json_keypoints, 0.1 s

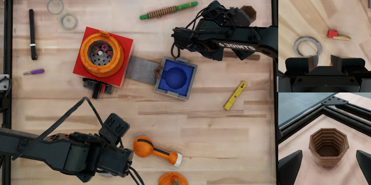R 245 -299 53, 56 -66 -50, -77 -64 -2, 71. L -127 100 91, -11 -18 -98, 80 -60 2, 27. Camera -4 4 865, 4 1 -100, -1 -100 -1
{"right": {"points": [178.0, -220.0, 113.3, 280.1, -269.5, 53.5, 210.7, -327.9, 52.1]}, "left": {"points": [-113.7, 121.1, 208.7, -108.0, 86.0, 91.7, -145.3, 114.2, 90.8]}}

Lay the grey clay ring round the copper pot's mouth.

{"right": {"points": [178.0, -220.0, 113.4, 280.3, -269.4, 53.6, 210.7, -328.0, 52.3]}, "left": {"points": [-119.6, 118.5, 203.8, -113.5, 83.2, 86.8, -151.7, 112.3, 85.9]}}
